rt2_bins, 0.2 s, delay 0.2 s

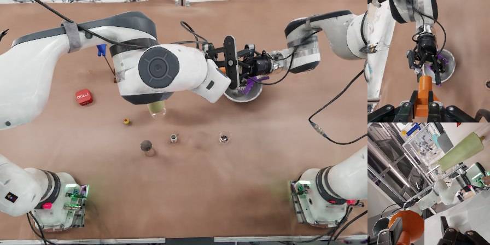R 374 -140 288, -31 93 20, -56 -1 -83, 58. L 303 -92 429, 47 -42 -77, -87 -11 -47, 16. Camera -82 9 1055, 33 0 -94, -1 -100 -1

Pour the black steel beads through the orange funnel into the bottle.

0 121 128 120 110 126 151 68 126 142 125 147 117 106 255
